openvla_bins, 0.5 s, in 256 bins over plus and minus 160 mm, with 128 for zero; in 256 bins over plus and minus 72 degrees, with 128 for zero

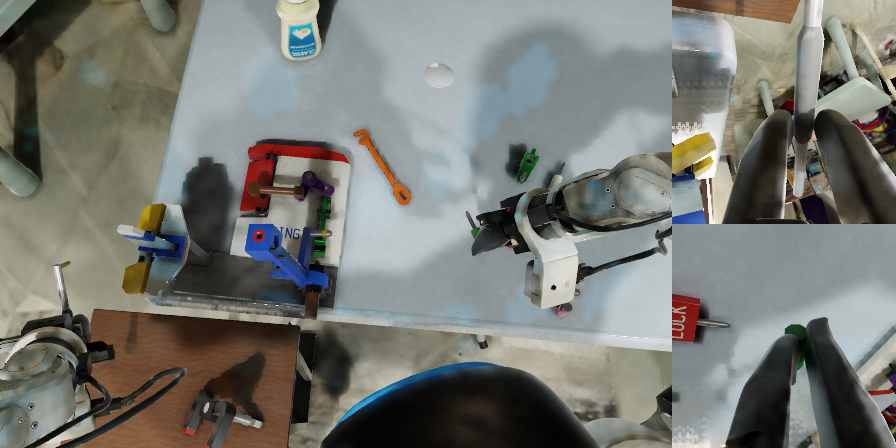R 180 15 630, -36 22 91, -90 17 -40, 11. L -288 106 557, -33 -17 93, -94 14 -31, 11. Camera 661, 0 -35 -94

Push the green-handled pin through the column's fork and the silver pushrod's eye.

37 149 98 117 117 157 0 150 163 122 147 121 93 0
